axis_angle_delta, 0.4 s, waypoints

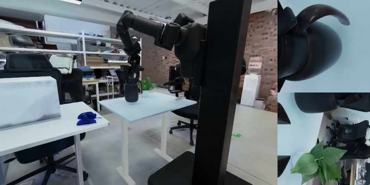R 335 -123 164, 85 41 -32, 44 -90 1, 56. L 490 165 181, 29 -1 -96, 3 100 0, 95. Camera -569 879 354, 78 -59 -20, -60 -80 0

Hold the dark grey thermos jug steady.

right position: -1.4 7.3 -2.1; rotation: 0.47 -0.65 0.60 5.9; gripper: 5.6
left position: -2.8 -6.2 -0.5; rotation: -0.12 0.47 -0.88 0.5; gripper: 7.8
